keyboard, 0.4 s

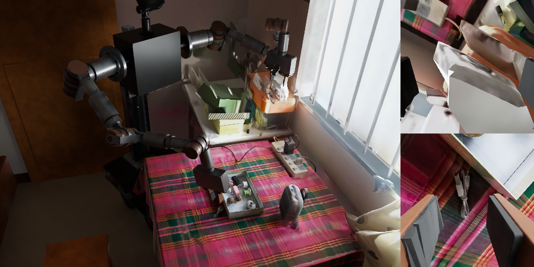R 69 1043 1043, 23 97 -11, 77 -25 -59, 33. L 400 773 1608, 2 100 1, -69 0 72, 72. Camera 1117, 0 56 83, 100 0 0

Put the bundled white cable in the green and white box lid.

R> a2 s3 k1 q1 x2
